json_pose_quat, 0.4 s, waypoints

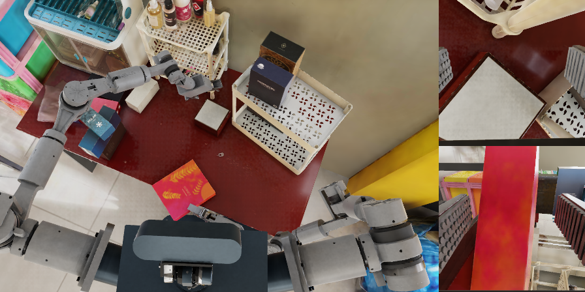R 162 55 31, 42 88 -21, 9 19 98, 64. L 601 22 124, 33 -25 -91, 24 -91 34, 80. Camera -40 -48 1334, 33 1 -94, 4 -100 0
{"right": {"position": [0.162, 0.055, 0.031], "rotation": [0.139, 0.172, 0.757, 0.614], "gripper": 0.064}, "left": {"position": [0.601, 0.022, 0.124], "rotation": [0.152, 0.965, 0.150, 0.150], "gripper": 0.080}}

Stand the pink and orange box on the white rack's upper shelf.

{"right": {"position": [0.184, 0.094, 0.018], "rotation": [0.139, 0.172, 0.756, 0.616], "gripper": 0.067}, "left": {"gripper": 0.081}}
